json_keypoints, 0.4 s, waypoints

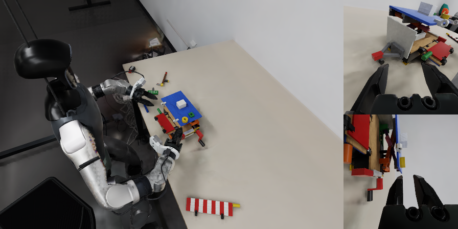R 340 -134 128, 71 71 -1, 6 -4 100, 15. L 317 121 61, 71 -63 -30, -60 -77 21, 53. Camera 117 -545 792, 26 58 -77, 92 -40 0
{"right": {"points": [254.6, -218.2, 129.8, 338.6, -132.8, 110.5, 340.7, -134.3, 145.8]}, "left": {"points": [231.5, 197.0, 96.9, 295.6, 92.9, 68.8, 338.9, 149.2, 53.2]}}

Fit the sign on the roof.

{"right": {"points": [231.2, -245.2, 178.1, 330.5, -181.1, 150.7, 340.1, -191.9, 183.4]}, "left": {"points": [214.9, 301.3, 94.9, 292.9, 224.8, 33.5, 323.7, 289.5, 33.9]}}
